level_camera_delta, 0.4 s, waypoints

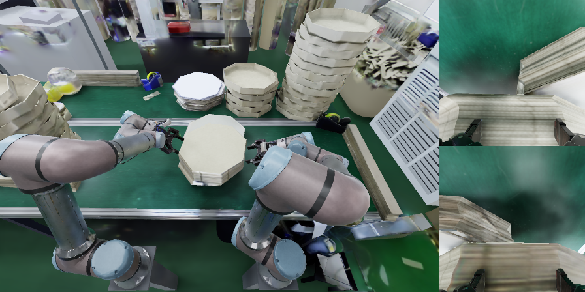R 154 803 599, -82 55 14, -17 0 -99, 86. L -196 806 657, 82 55 -13, 16 0 99, 88. Camera 970, 1 77 63, 100 -1 0

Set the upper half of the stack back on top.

R498498529500500501499 L503497530500501499500
